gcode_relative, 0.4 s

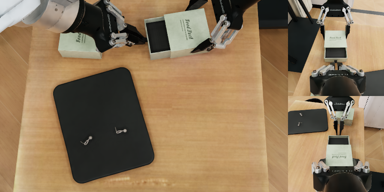R 629 -41 490, -12 56 -82, 98 22 0, 78. L 608 53 491, 13 -58 -81, -98 -21 0, 9. Camera 303 2 1160, 28 6 -96, 6 -100 -4

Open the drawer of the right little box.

T1 G91 G1 X0.0 Y0.0 Z0.0 A0.0 B0.0 C0.0 S70.8
T2 G91 G1 X-4.2 Y19.0 Z0.7 A-0.3 B0.0 C0.1 S19.1
